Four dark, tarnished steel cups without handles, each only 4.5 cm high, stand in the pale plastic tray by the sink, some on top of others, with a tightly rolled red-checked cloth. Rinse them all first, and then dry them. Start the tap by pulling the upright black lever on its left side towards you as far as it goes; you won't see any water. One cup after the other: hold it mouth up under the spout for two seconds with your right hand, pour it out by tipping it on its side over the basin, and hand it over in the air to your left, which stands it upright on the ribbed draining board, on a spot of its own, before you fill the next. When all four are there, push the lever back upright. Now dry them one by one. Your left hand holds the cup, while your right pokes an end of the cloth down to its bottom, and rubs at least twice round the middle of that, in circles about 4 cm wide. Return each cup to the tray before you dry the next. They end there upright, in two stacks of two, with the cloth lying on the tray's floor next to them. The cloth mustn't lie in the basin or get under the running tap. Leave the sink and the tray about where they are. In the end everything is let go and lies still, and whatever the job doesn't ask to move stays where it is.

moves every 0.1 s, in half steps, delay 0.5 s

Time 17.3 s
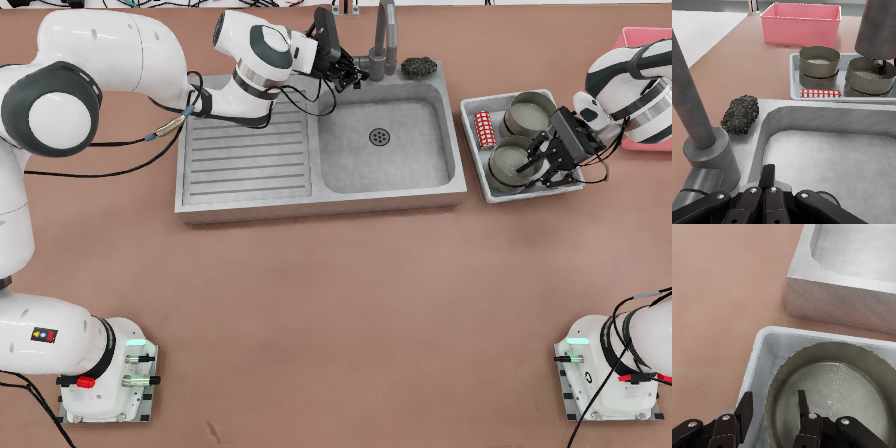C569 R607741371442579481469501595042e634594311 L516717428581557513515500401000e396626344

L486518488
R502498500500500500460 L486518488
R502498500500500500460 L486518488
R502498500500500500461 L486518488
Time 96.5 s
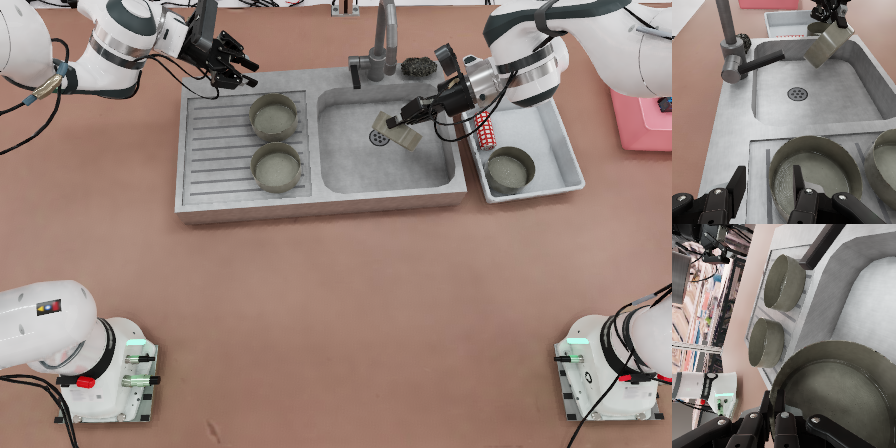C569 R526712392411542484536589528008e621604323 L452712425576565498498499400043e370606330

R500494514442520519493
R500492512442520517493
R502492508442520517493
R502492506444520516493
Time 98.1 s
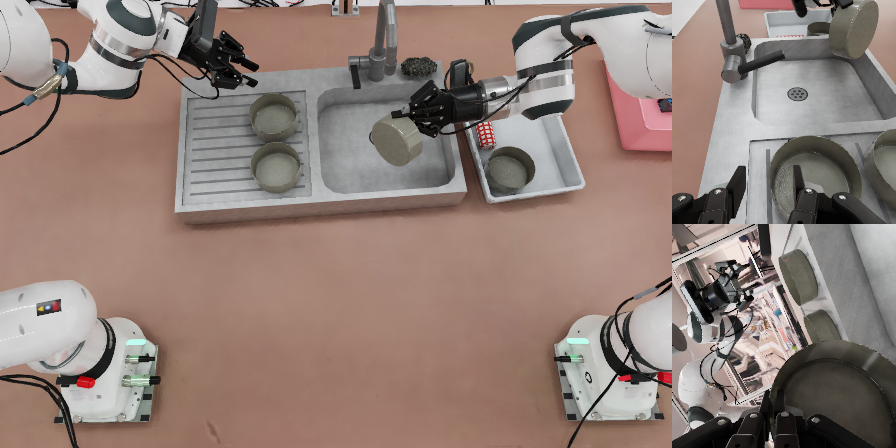C569 R527704390402512486516592465008e626606327 L452712425576565498498499400043e370606330

R490520464550476482493
R492522462550476482493
R490524462550476482493
R490522462552474482493
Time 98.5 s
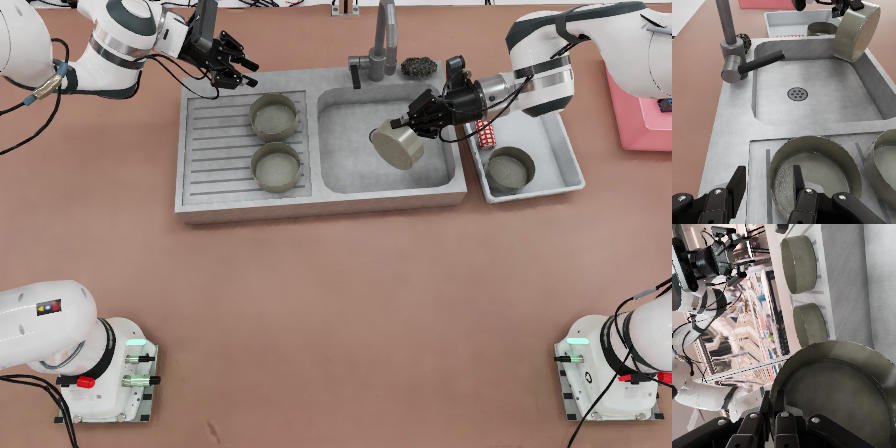C569 R526705385405521479524597489008e625604325 L452712425576565498498499400043e370606330

R488522464552474482493
R486520464552474482493
R484520466552476482493 L512498490
R482522468552476482493 L524496478
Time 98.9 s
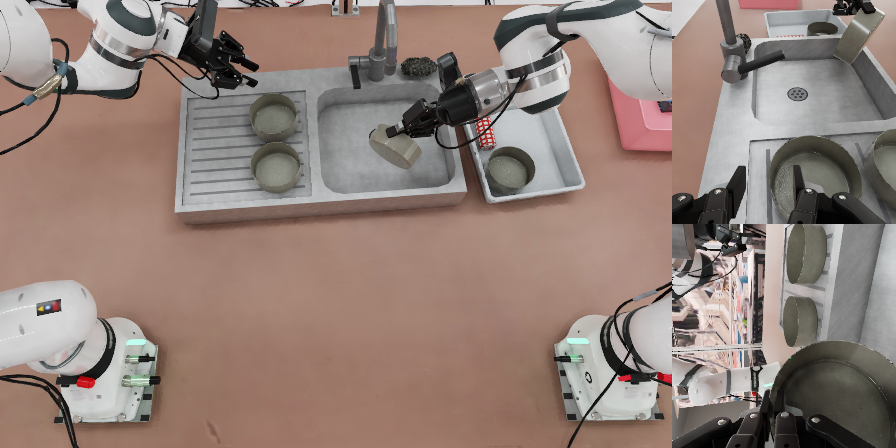C569 R523707380410534474530593520008e623601320 L452712425576565498498499400043e370606330

R480522468552476482493 L542492458500502502500
R480522470552474482493 L555490442
R476520472550474484493 L561486427
R474520474550474484493 L561482419
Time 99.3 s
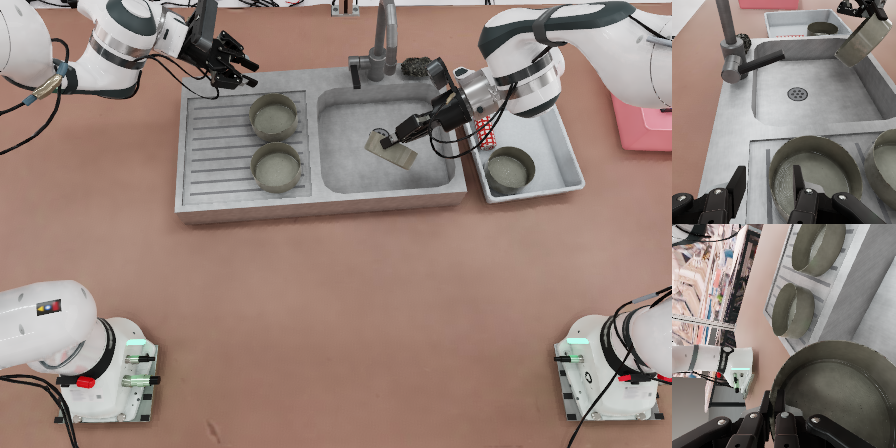C569 R520708375415545474532585543008e621598315 L452712425576565498498499400043e371606330

R470520476552474484493 L555478416502500506500
R468520478552474484493 L549474414504500506500
R464520478552474484493 L545474414504500506500
R462518480552474484493 L543476416504500508500
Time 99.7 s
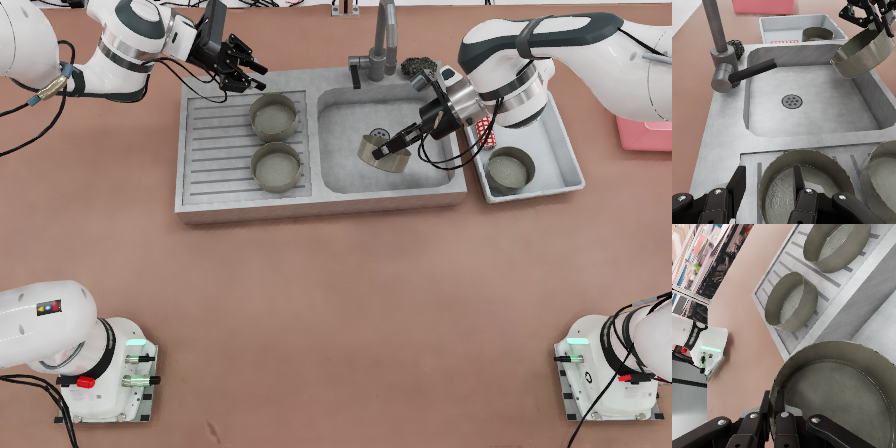C569 R516711370422558478530567568008e618596309 L462711420577563496496498400043e372605329

R460518482552476486493 L543478416502500508500
R458516484552476486493 L543480418502500508500
R462514486546478488493 L545480418502500508500
R464514490540480488493 L545480420502498508500
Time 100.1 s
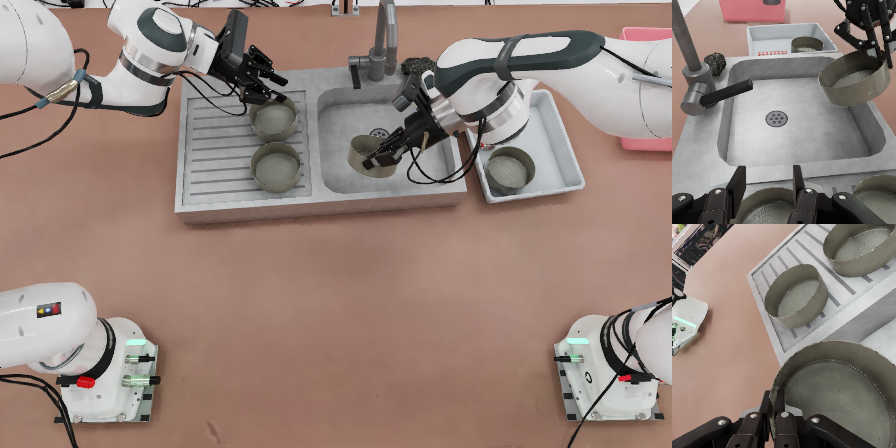C569 R510713366428568485525545586008e615595306 L473709409578563495495498400043e376602325

R466514494536482490493 L549488424502498506500
R466516498532484490493 L551496430502498506500
R468518502528486492493 L553512442502498506500
R468520504524488492493 L554524454502498506500
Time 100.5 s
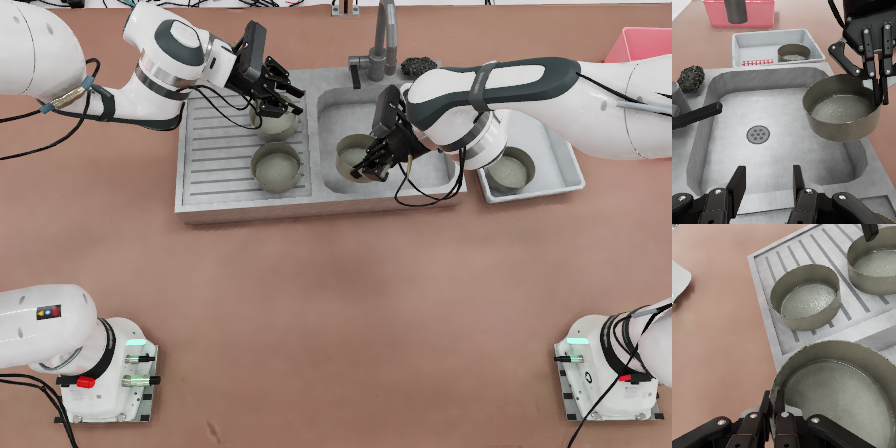C569 R505715362433574493518525595008e612595303 L481707400577563494494498400043e379599321

R474520508516490494493 L536522470502498506500
R480518510510494496493 L536530484
R482516514506496498493 L534534494
R484514516506498500493 L528530500
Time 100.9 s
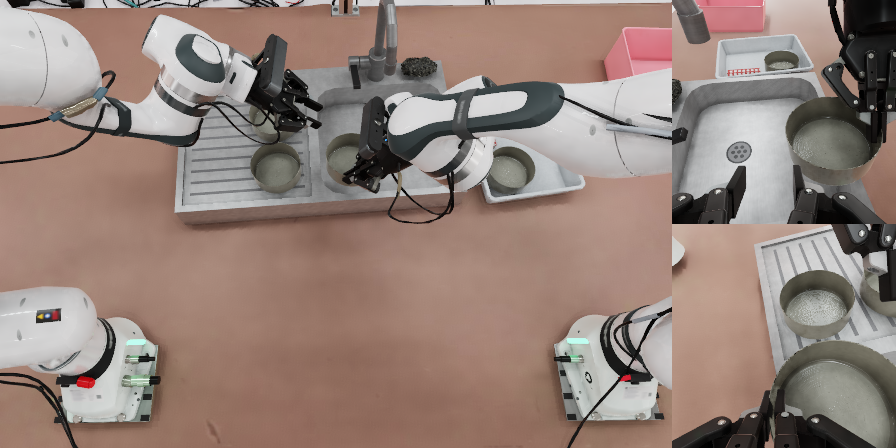C569 R501715360437578500511509599008e610595301 L492707391577563493493498400043e383598318

R484514516 L532528502
R484514516 L532526506
R484514514 L528518506
R482514514 L526518506
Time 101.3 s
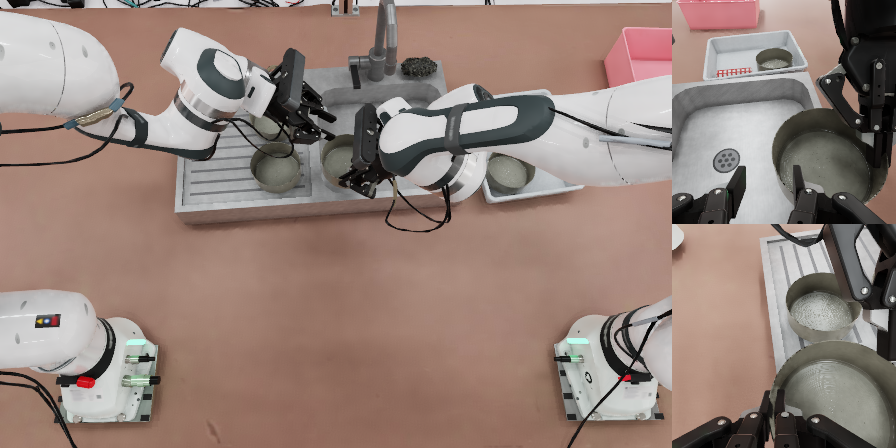C569 R500716359438579502508503600008e609595301 L498710386575565494493500400043e386599320

R482512512 L522516504
R482508512 L520514504
R482504514 L516512504
R482504514 L518512504
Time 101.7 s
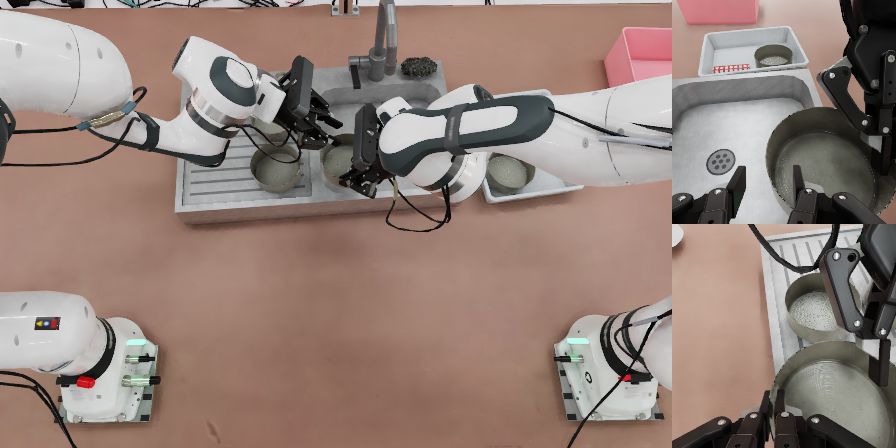C569 R500716359439579503507502600008e609596301 L501714386575565494493499400043e387601323

R482504514 L518512504
R482504514 L518514504
R482504514 L514512504
R482504514 L510508506
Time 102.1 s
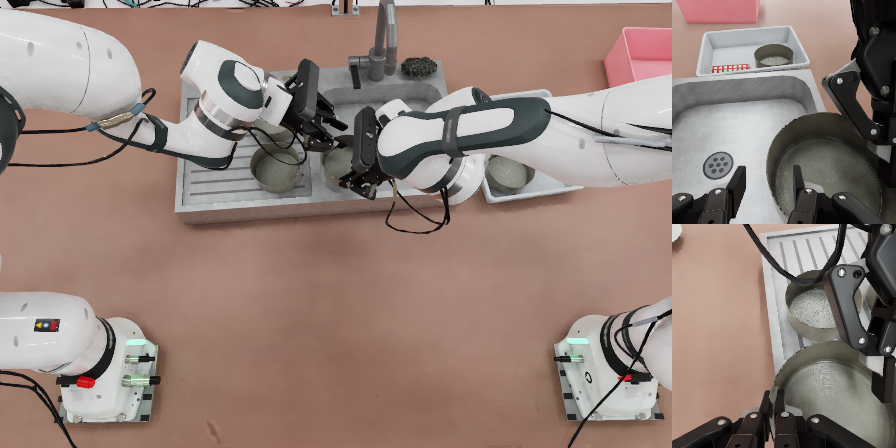C569 R500717359439579503507502600008e608596301 L503716386576565494494498400043e388603325

R484504514 L506506506
R488504512 L504504506
R494502508 L504504504
R498500504 L504504504
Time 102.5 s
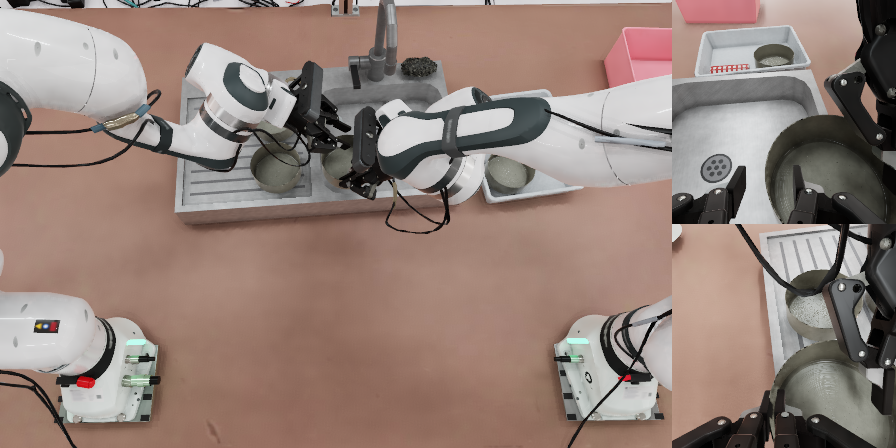C569 R500717359439579503507501600008e608596302 L505717386576565494494498400043e389604326

L504504504
R502496496 L504504504
R502496496 L504504504
R502498496 L504504504
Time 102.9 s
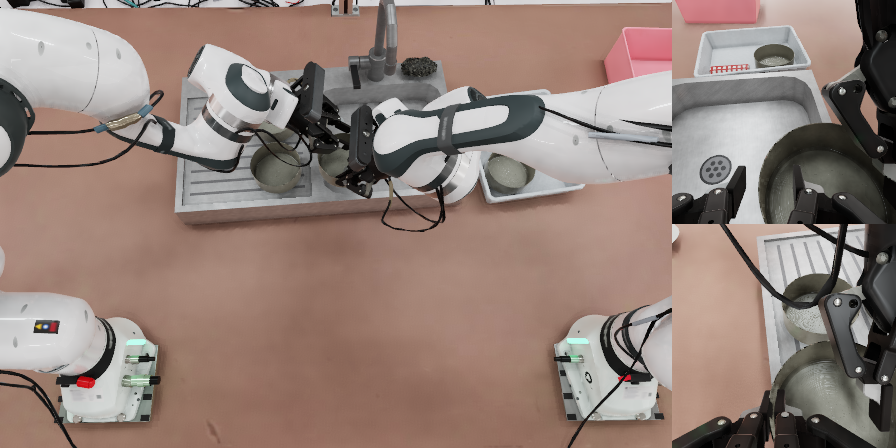C569 R498718361438578504508501600008e607597303 L505717386576565494494498400043e389605327

R504498496 L502504502
R504498496
R504498496
R504498496
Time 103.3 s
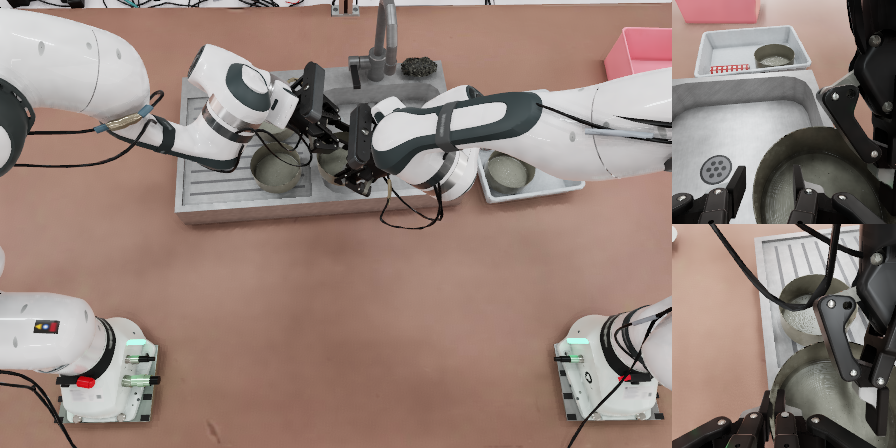C569 R497718361438578504508501600008e607598304 L506717386576565494494499400043e389605327

R504498496
R504498496
R504498496
R504498496
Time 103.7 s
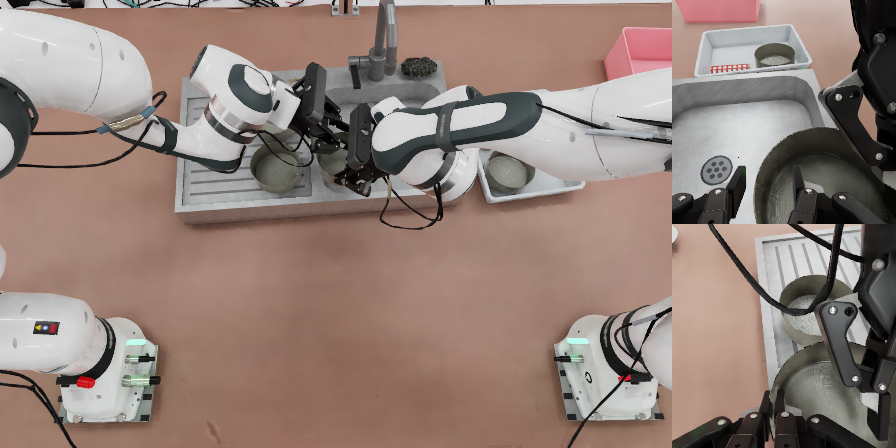C569 R497718361438578504508501600008e607598304 L506718386576565495494499400043e390605327

R504498498
R504498498
R504498498
R504498498
R504498498
R504498498
R504498496
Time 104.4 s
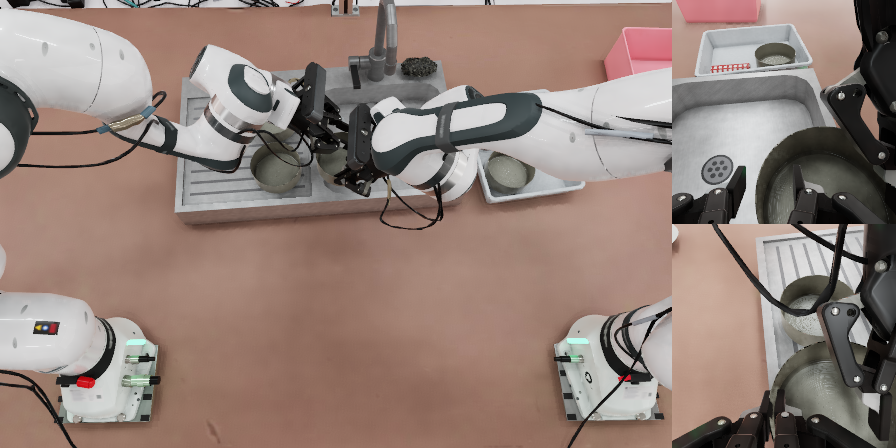C569 R497718361438578504507501600008e607598304 L506718386576565495494499400043e390605327

R504498498 L500498500500500500460
R504498496 L500498500500500500460
R504498496 L500498500500500500460
R504498498 L500500500500500500474
R506498498 L500500496498500500489
R506498500 L500500496498500500491
R506498500 L500500496498500500491
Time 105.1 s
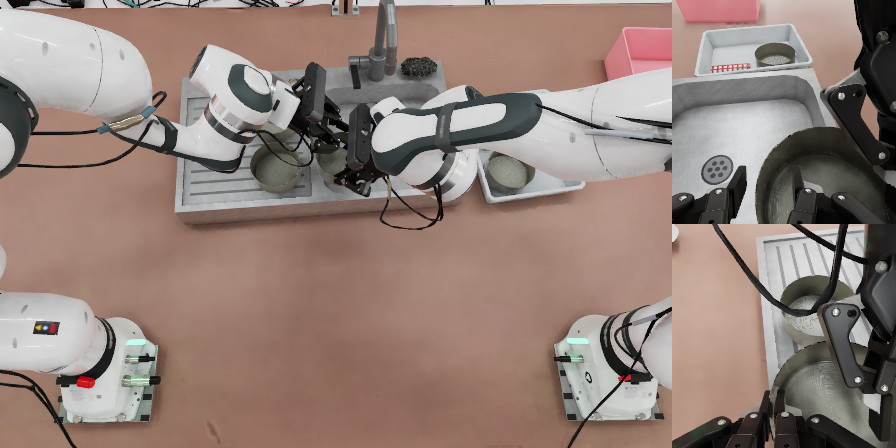C569 R497718361438578504507501600008e607598304 L506718386576565495494499400026e390605327

R506498500 L500500496498500500491
R506498500 L500500496
R506498500 L500500496
R506498500 L500500496
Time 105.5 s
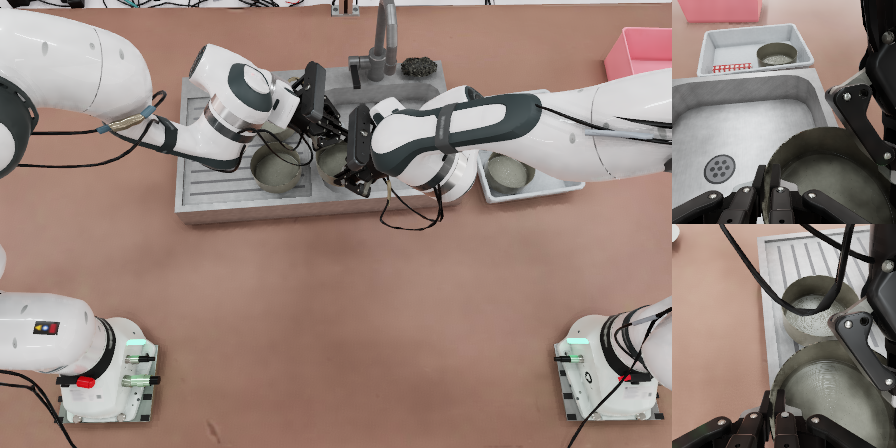C569 R497718360438578503506501600008e607597304 L506718387575565495494500400009e390605327

R506498500 L500500496
R504496500498502498536 L500500496
R504496500498502500536
R502496502498502500535
R502498498500498500523
R500502494500498500511
R500502492
R498502494
R498502494
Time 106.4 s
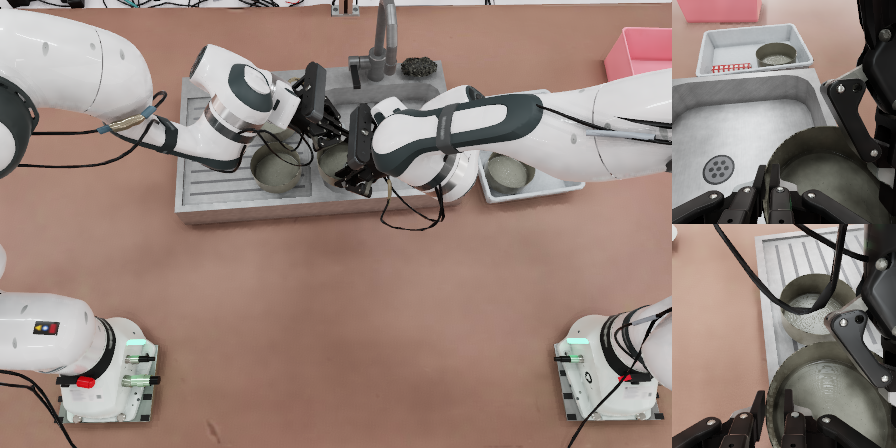C569 R498717361438579504508501600032e607597304 L506718387575565495494499400008e390605327

R498502494
R498502494
R498502494
R498502494
R506486494
R514472494
R528446492
R542426492
R550416490
R564418491498494498500
R576424493498492498500
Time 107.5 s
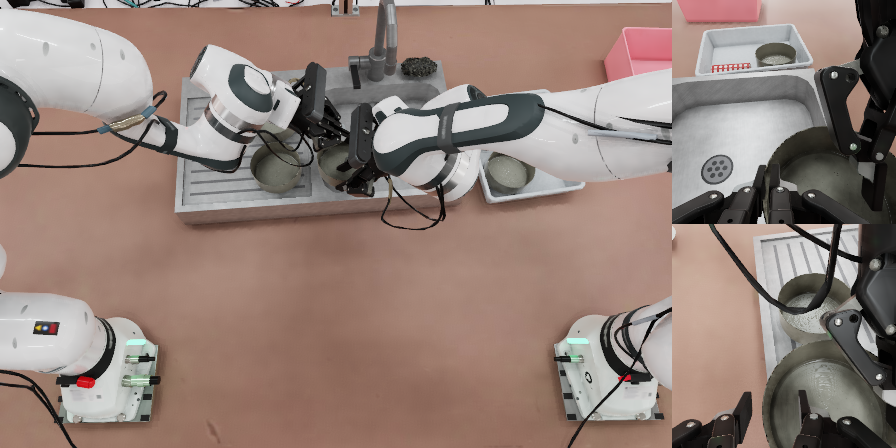C569 R499716361438579504508501600043e609596301 L506718387576565495494499400008e390605327

R562450495498492498500
R570476501500488498500 L482498500
R576498505500484496500 L464496500
R586514509500476496500 L436496501
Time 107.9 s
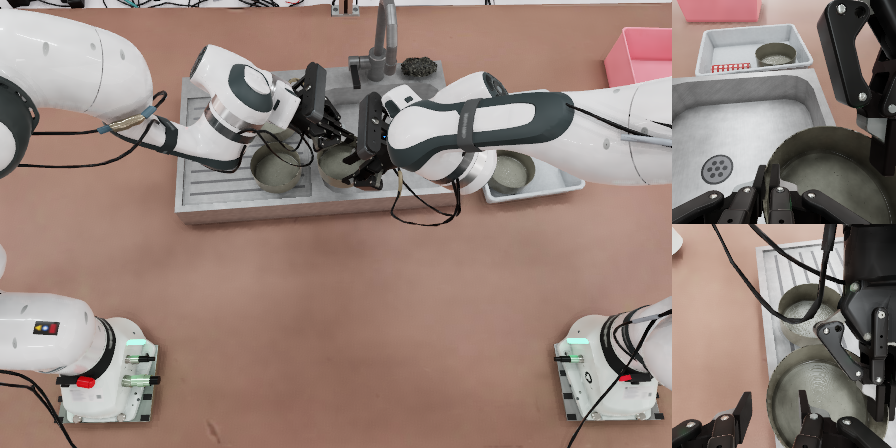C569 R503706361438578504508501600043e614592295 L506718387576565495494499400008e390605327

R594518515500474498500 L414492501
R594516519502472498500 L398488499
R594516519502470500500 L394484495504498500492
R590514517504470500500 L394482493
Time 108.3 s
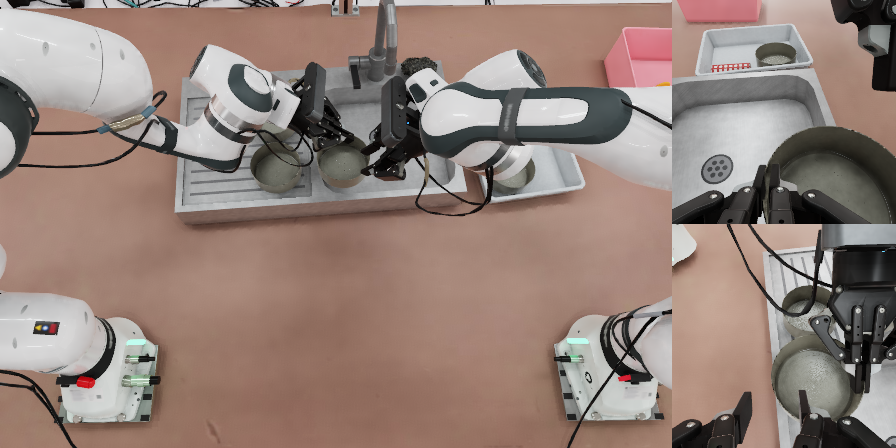C569 R513700361438579501504501600043e621589288 L505718387576565495495498400008e389605327

R590514515504470500500 L398482489
R590514515504470500500 L400482489
R590512515502470500500 L402482491
R590512515502470500500 L400484495506498500492
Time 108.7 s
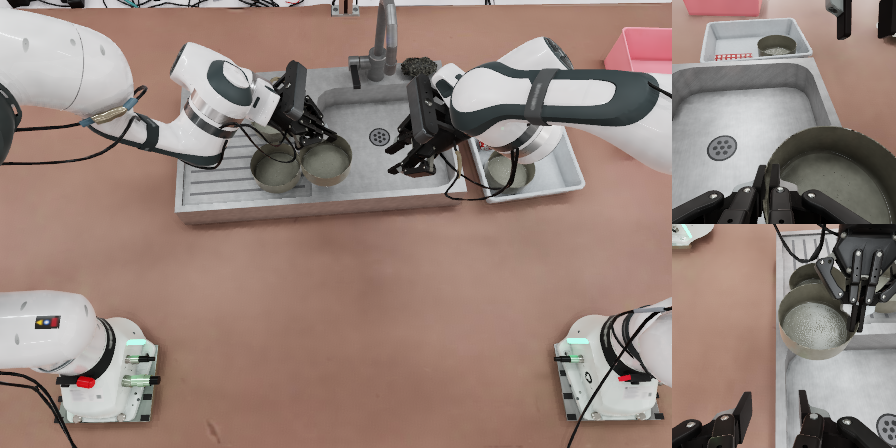C569 R527703364440579494492502600043e624588287 L492719389576565494495497400008e384602325

R588512517502472500500 L400484497506498498492
R588514519504472500500 L402484499506498498492
R588516519504472500500 L402484499506498498492
R588520521504470500500 L404482499506498500492
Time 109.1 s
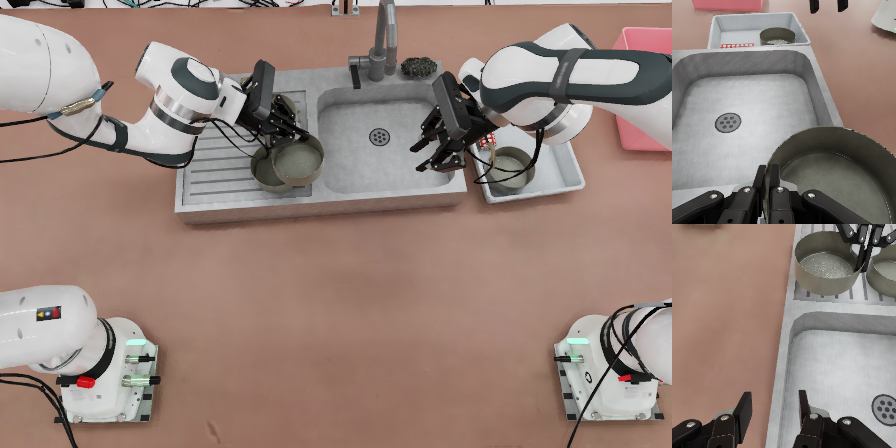C569 R543706366441580485478502597043e627588289 L475718388575565494495496400008e379597318

R588522523502470500500 L404482499506498500492
R586524525502470500500 L404484499506500500492
R586526531500470500500 L402484497508500502492
R584528535500470500500 L400488497506502502492
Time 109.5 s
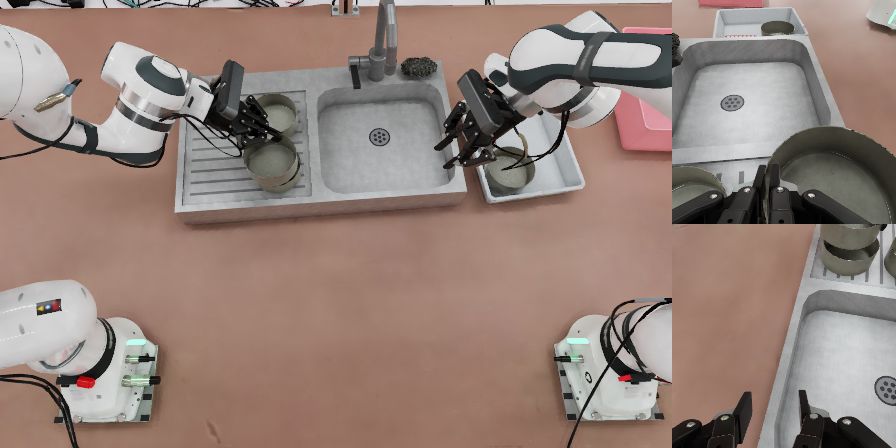C569 R555708368444580480468501595043e629588290 L462718388576565494496496400008e377594313

R582530539500470502500 L398490497506502502492
R582532543500470502500 L408510497506504502492
R584532543500470502500 L418530497506504502492
R584532543498468502500 L448550494506504502492
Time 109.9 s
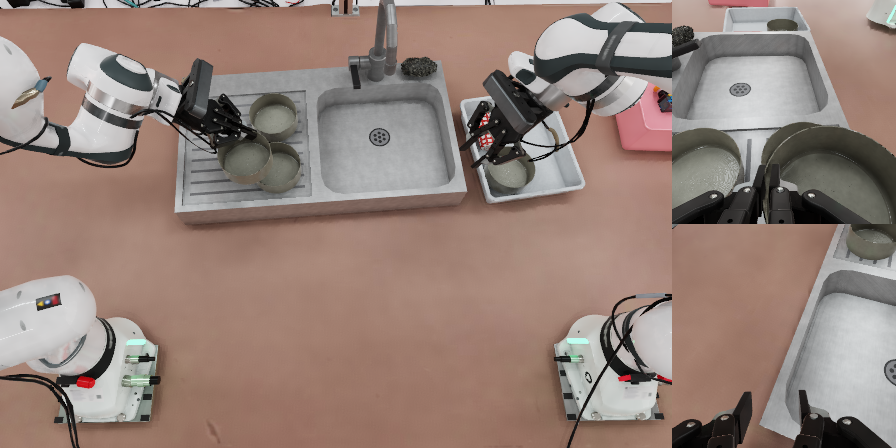C569 R570710368448581474456501590043e631588291 L448716389577564496498496400008e374592309

R586532543498468500500 L474564496506504502492
R586532543498468500500 L494566498504506502492
R588532543500470500500 L502568506504504500492
R588532543500470502500 L504562512
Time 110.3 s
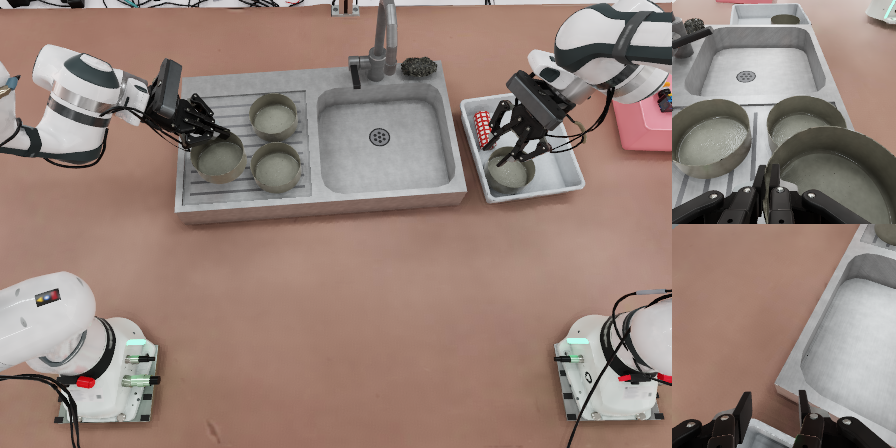C569 R583713371452582468445500584043e633589296 L434717389577564498500497400008e372591307

R590532541500470502500 L506558516
R590536541498470502500 L506550520
R588540541498470502500 L508546522506502500492
R562536535498476502500 L508534524506502500492
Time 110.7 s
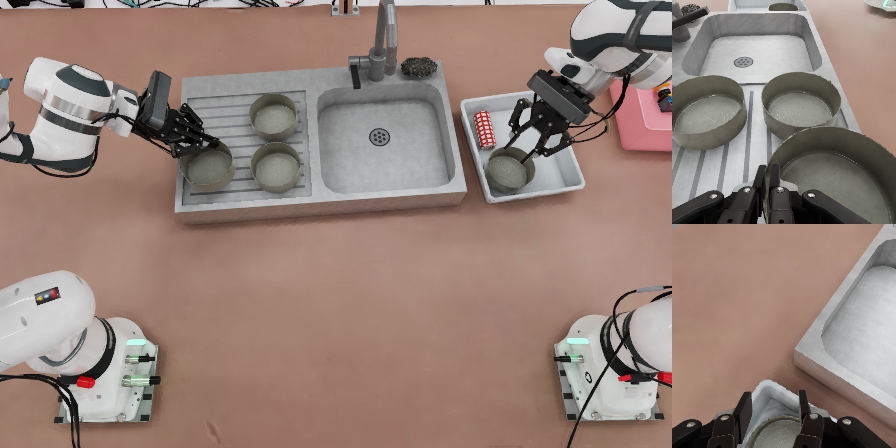C569 R596715373457582462435501576043e634590301 L430724387576565497499497400008e370593309

R550544534498480502500 L508526524506502500492
R540550530498482500500 L508518522506502500492
R532544526498484500500 L508514522506502500492
R526546526498488500489 L508514520506502502492
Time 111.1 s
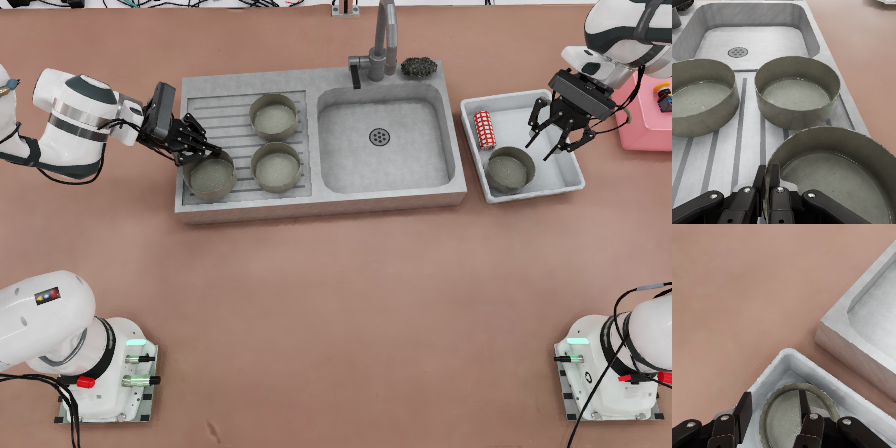C569 R610718376462582458426501567043e635592307 L429730386576565496498496400008e368595314

R522546526500490502489e516530552 L508514520506502502492
R520542526500490502490e518526546 L506514518506502502492
R516542526500492502500 L506514518
R510540526502492502500 L506514518
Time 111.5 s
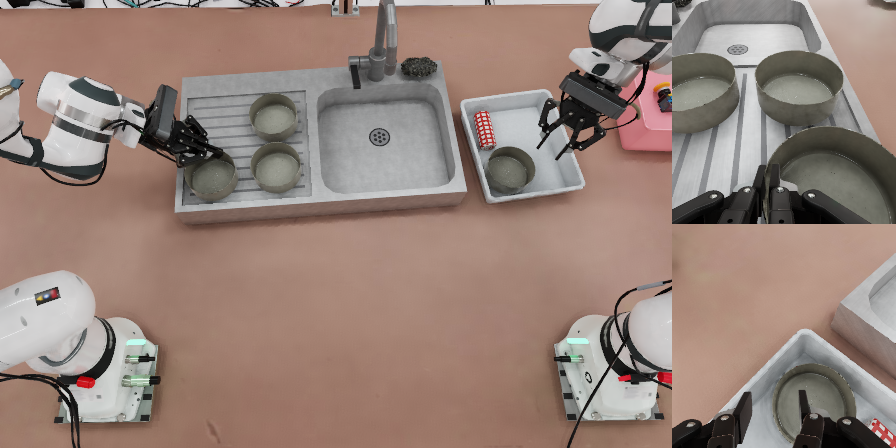C569 R616723377465582455422501563043e636595312 L430732386576564496498496400008e367596316

R506540526502492502500 L506514518
R504536526502492502500 L506514518
R502536524502492502500 L506512516
R504538524502494502500 L506510512
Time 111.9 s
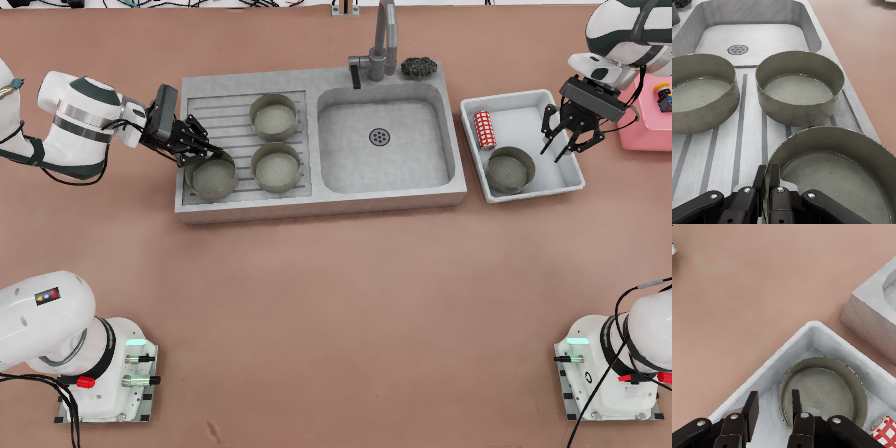C569 R618726377466582453421502561032e637596315 L430732387576564496498497400008e367596316

R504540524502494502500e520524538 L502508508
R504536522502494502500e520524536 L500508504
R502530522500494502500 L498506500
R502524522 L498506498
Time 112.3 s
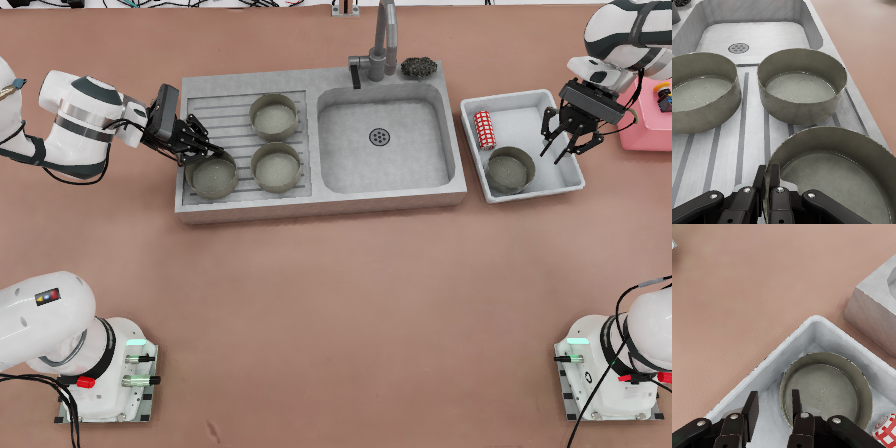C569 R618729378466582453421502561032e638597316 L430733388576565497497498400008e367596317

R502520522 L498506498
R500518522 L498506498
R500518522 L498506498
R502520522 L498506498
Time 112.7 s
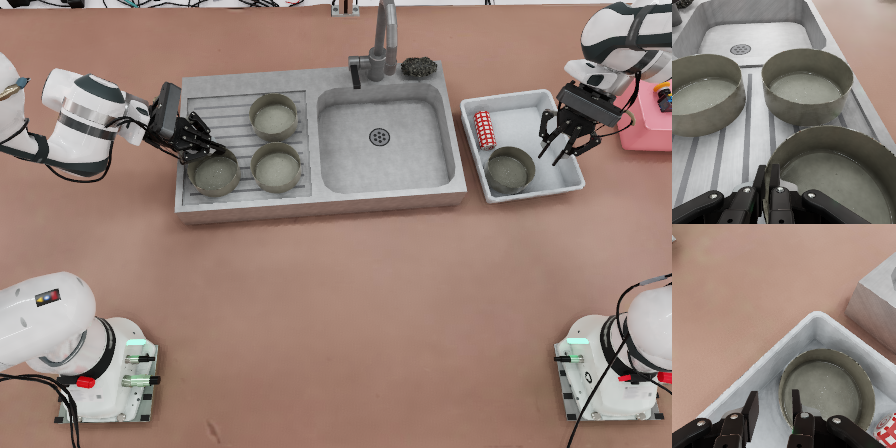C569 R619731378467582453420502560032e639598318 L431733389576565497497499400008e367597318

R502520522 L498506498
R502520522 L498506498
R502520522 L498506498
R502520522 L498506498
R500518520 L498506498
R500514516 L498506498
R500508510 L498506498
R500502504 L498506498
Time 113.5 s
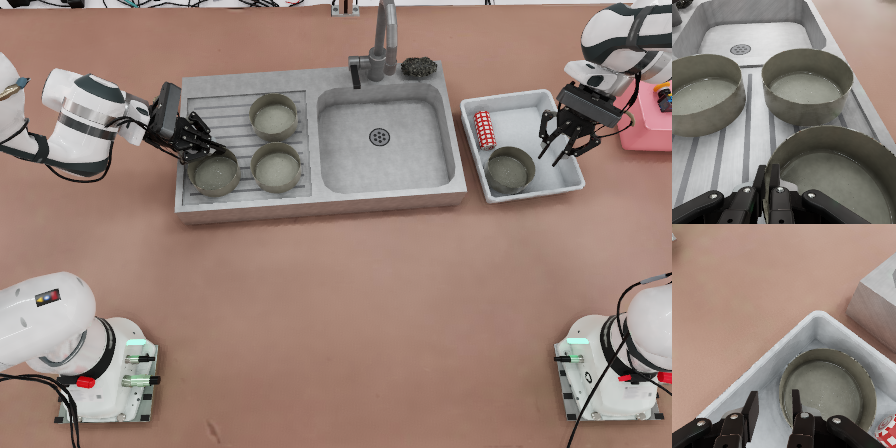C569 R619732378467582453420502560032e640599319 L431733389576565497497499400008e367597318

L498506498
L498506498
L498506498
L498506498
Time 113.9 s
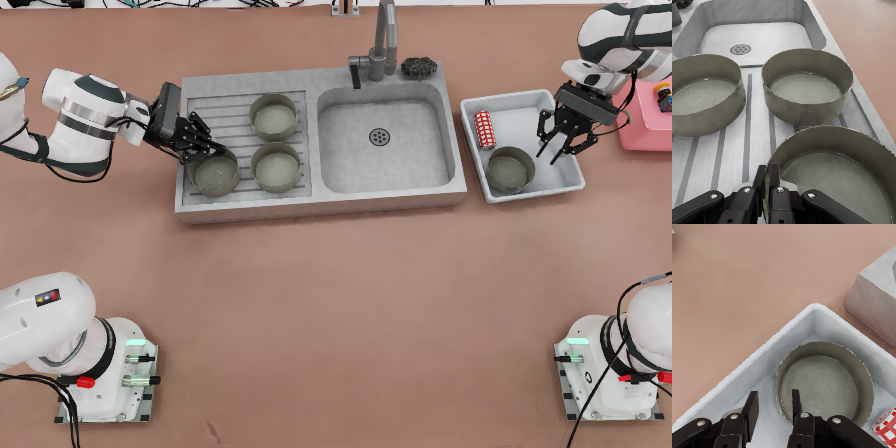C569 R619734381467582453419502559032e640600321 L431733389576565497497499400008e367597318

L498506498
L498506498
L498506498
L498506498
L498506498
L498506498
R498510494 L498506498500498500535
R494522490 L498506498500498500535
R488540482 L498506498500498500535
R484560474 L500502498500498498524
R482568470 L496484498500498498511
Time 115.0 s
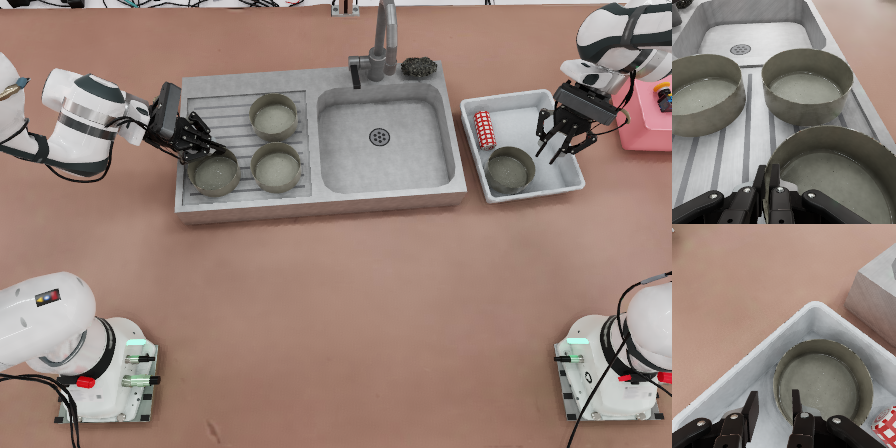C569 R619734381467582452419502559032e640601322 L431733389576565497497499400008e367597318

R482568470e514518524 L490470500
R482558476e518516520 L476442500
R486546480 L462420500
R494534484 L458410496
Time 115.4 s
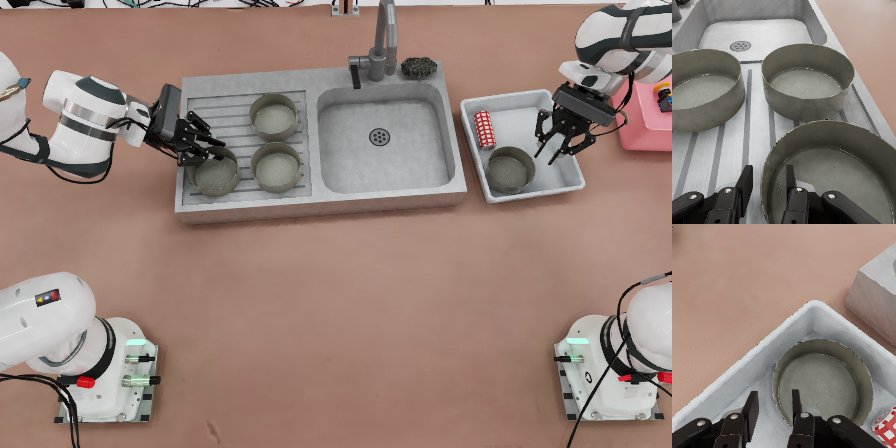C569 R618736380468582453419502559032e641601322 L430735389576565497497499400042e367598319

R496528486 L456406490
R496524486 L460412482
R496524486e518506506 L464424474496504504500
R496524486e520508506 L466436470494504506500
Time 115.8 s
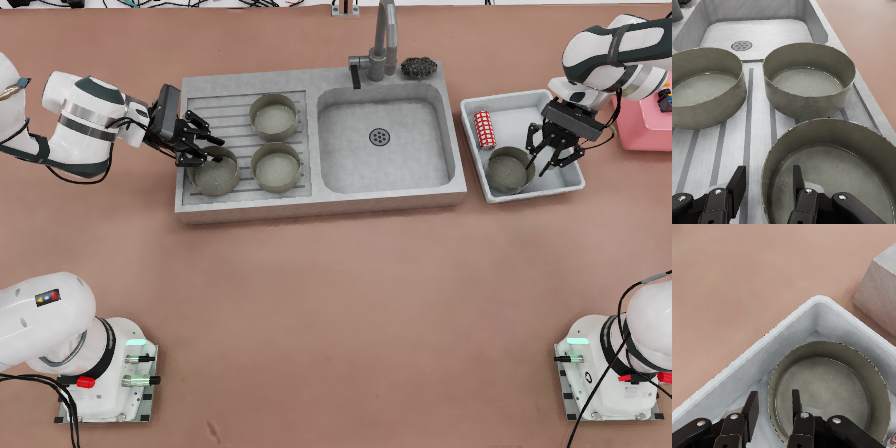C569 R615745377467582453418500558032e642603325 L428732391577564498498500400043e367597317

R496522488 L470446468494502506500
R498520488 L472454468494502506500
R498522488 L476458466494502506500
R496522488 L476460466494502506500
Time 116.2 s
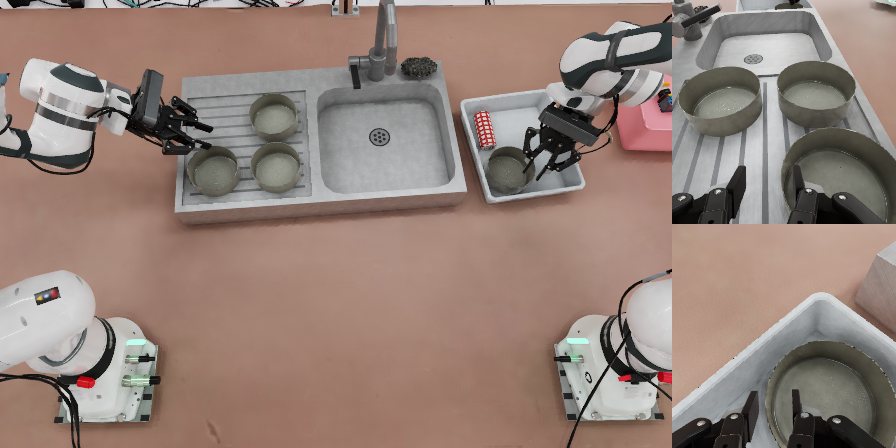C569 R615746376467582453418500557032e643604326 L424723393578563500499502400043e367594312

R494524486e518508508 L476462466494502506500
R494526486e522510508 L476460468494502506500
R494522486 L478464468494502506500
R498520488 L482470468494502506500
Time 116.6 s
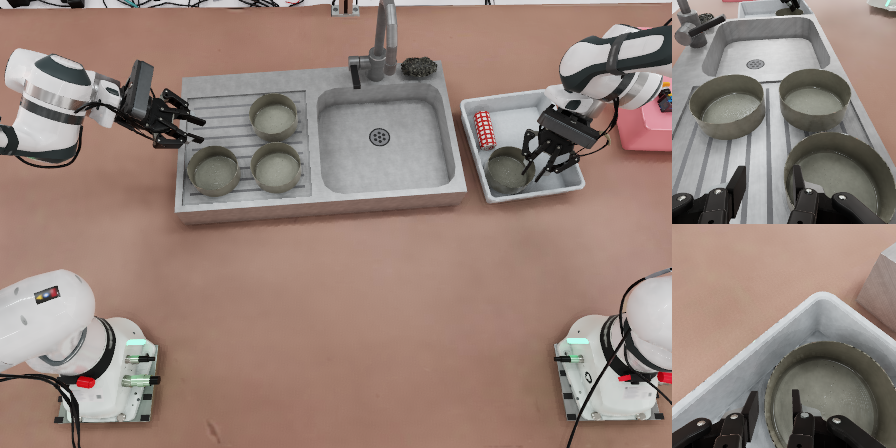C569 R615747376467582453418500557032e645604326 L422719393578563500499502400043e368592308

R498518488 L484474468494502506500
R498516490 L486478466494502506500
R496514490 L486478466494504504500
R496514490 L486478466494502504500
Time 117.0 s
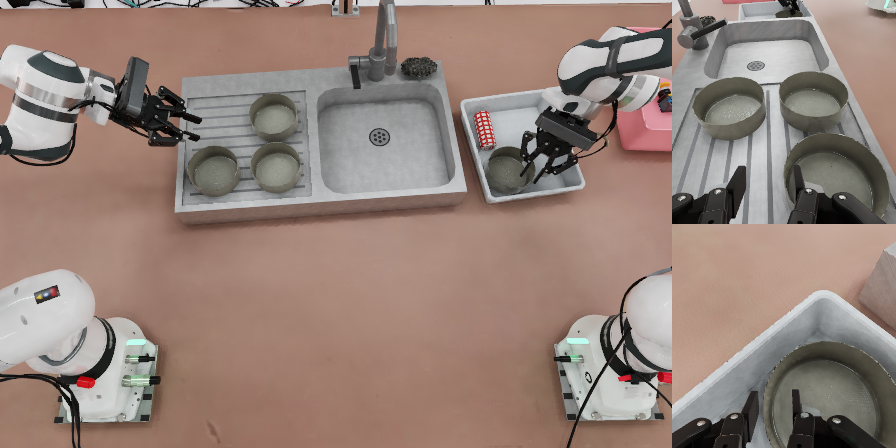C569 R614749375467582453418500557032e646605326 L421716393578563500499502400043e369592307

R498514490 L486478468494502506500
R498514490 L486478468494502506500
R498514490 L486478470494502506500
R498510492 L486478470494502506500
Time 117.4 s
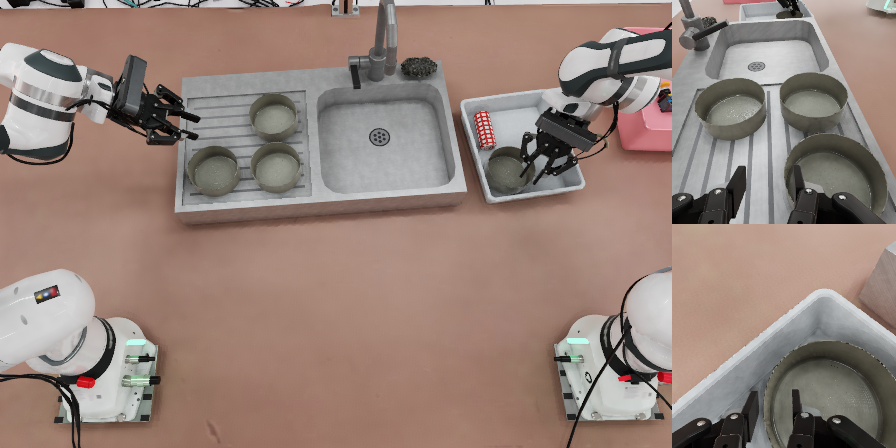C569 R614749375467582453418500557032e648605327 L420716393578563500499502400043e369591306

R498506496 L486478470494502506500
L486478470494502506500
L486478470494502506500
L488478474496502504500
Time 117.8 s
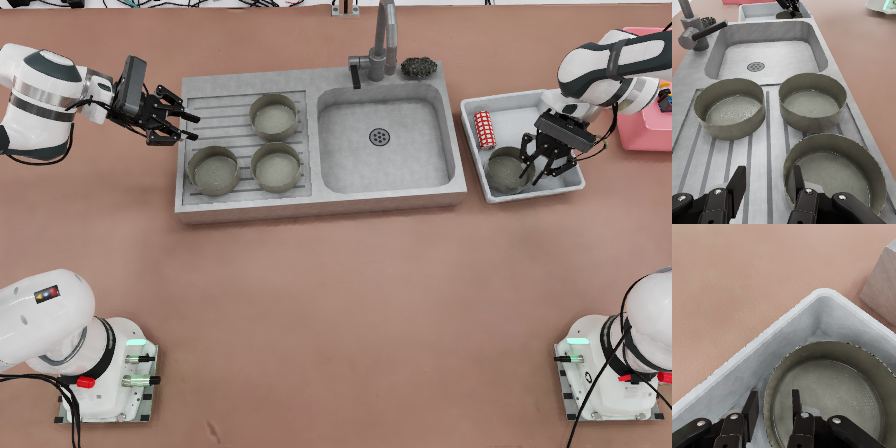C569 R614750374467582453419501558032e648606327 L420716393578563500499501400043e369591306

L490480482
L496484490
L498490496
L500494500
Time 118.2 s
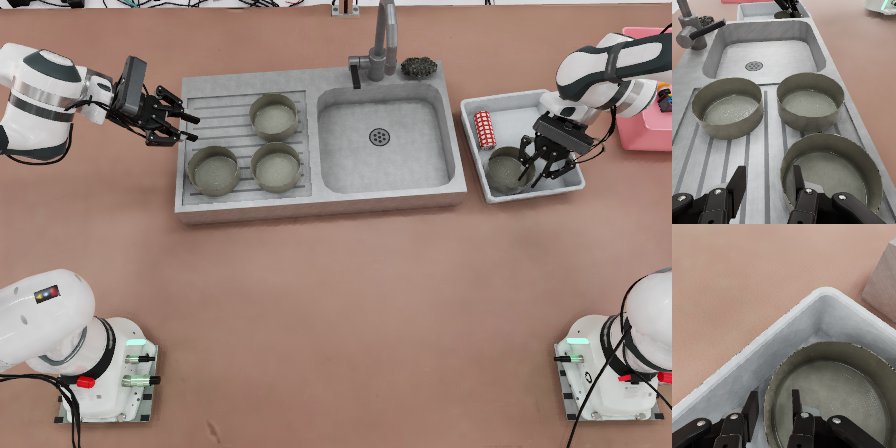C569 R614751374467582453419501559032e648606327 L420716391577563498498499400043e369591305

L500494502
L502494502
L502494502
L502494502
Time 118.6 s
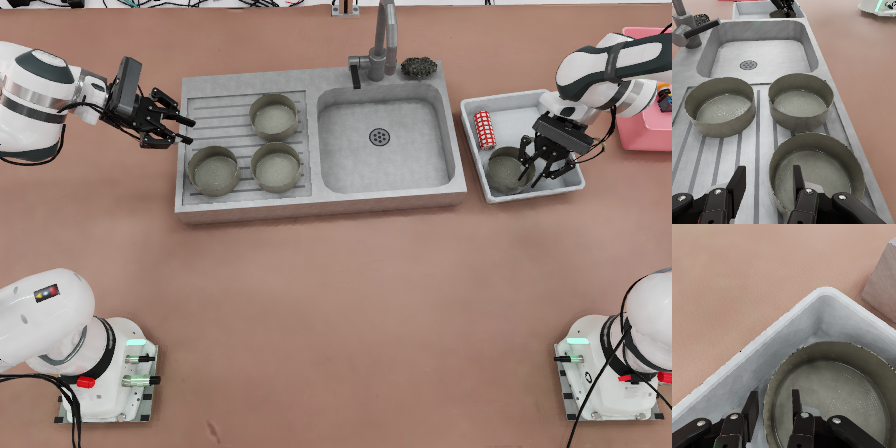C569 R614751374467582453419501559032e648606327 L419714389577564497498498400043e370590302

L502494502
L502494504
L502494504
L502494504
L500496502
L500496502
R500498500500500500468 L500496502
R500498500500500500468
R500498500500500500470
R500498500500500500486
R500498500500500500494
R500498500500500500494
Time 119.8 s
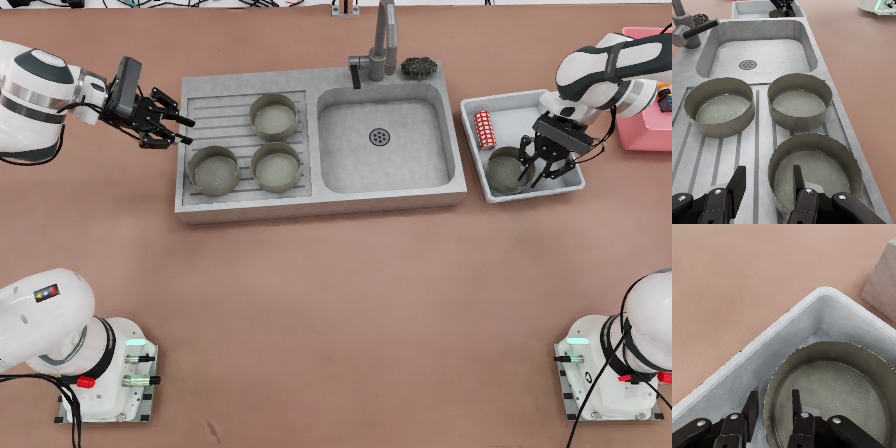C569 R614751374467582453419501559022e648606327 L419713389576564497498499400043e371590302

R500498500500500500494
hold
hold
hold
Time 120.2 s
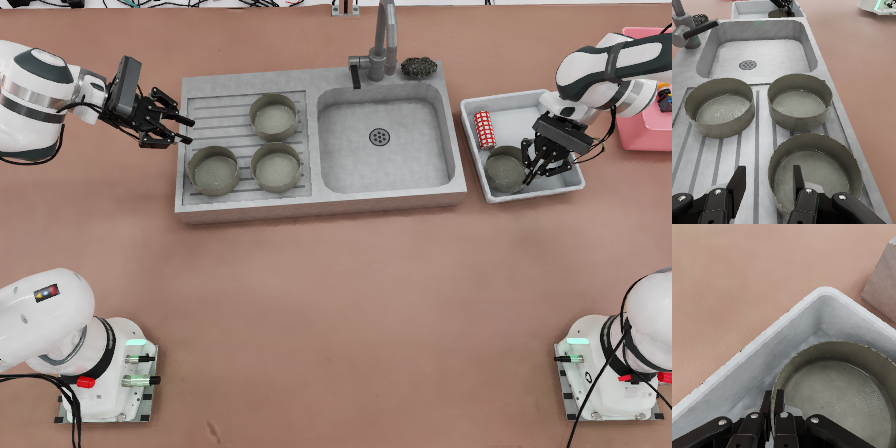C569 R614751374467582453419501559007e648605327 L419713389576565497498499400043e371590301

hold
R502482498
R506464498
R510422496
R516380492
R518348492
R518330490
R490346494502514504494
R460368498502526506494
R428416503500538510494
R408456503498544512494
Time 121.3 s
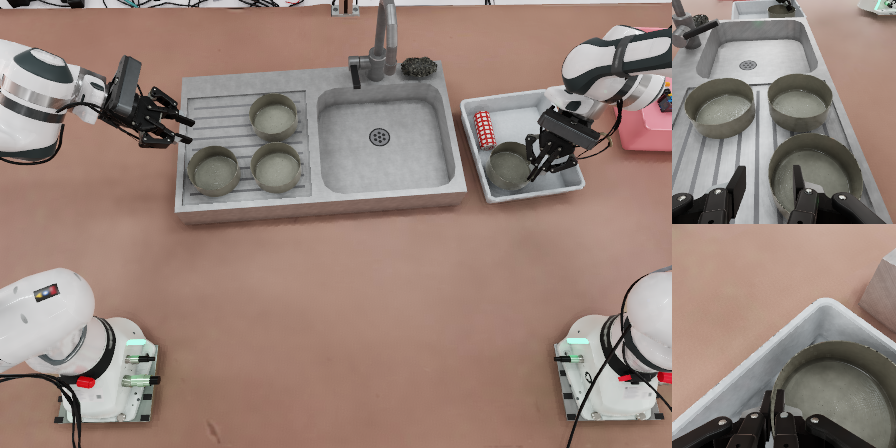C569 R616741374468581452419502558007e647602321 L419713389576565497498499400043e371590301

R398482505498548512494
R398494511498548512494
R398494515498550510494
R398490517500550510494
